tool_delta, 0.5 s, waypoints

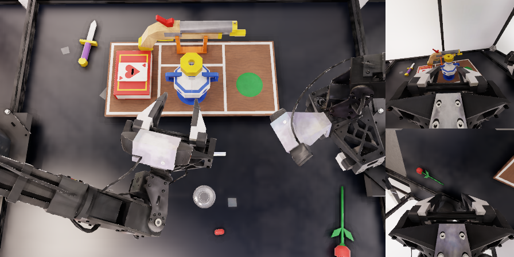R 261 572 122, 20 95 -25, -32 31 90, 59. L -27 509 193, 21 21 95, 98 0 -22, 50. Camera 693, -1 96 27, 100 1 0

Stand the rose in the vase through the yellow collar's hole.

R547416561472471442501 L500500500500500500501
